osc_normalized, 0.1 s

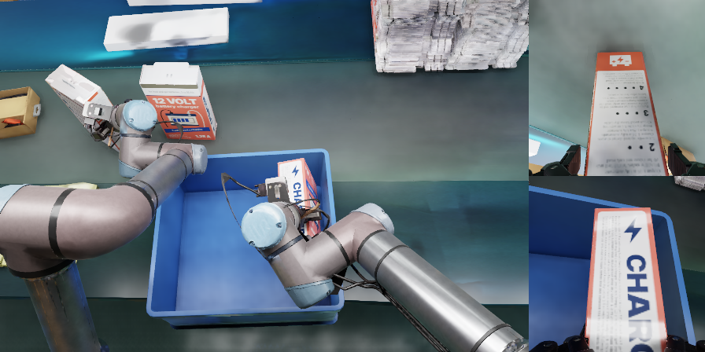R 381 -6 213, 42 -18 -89, 6 -97 22, 61. L 722 564 140, 42 64 -64, -83 55 0, 87. Camera -7 -14 1160, 46 8 -88, 3 -100 -8

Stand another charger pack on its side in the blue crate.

[0.001, -0.011, -0.044, 0.000, 0.000, 0.000, 0.43, 0.000, 0.000, 0.000, 0.000, 0.000, 0.000, -1.00]
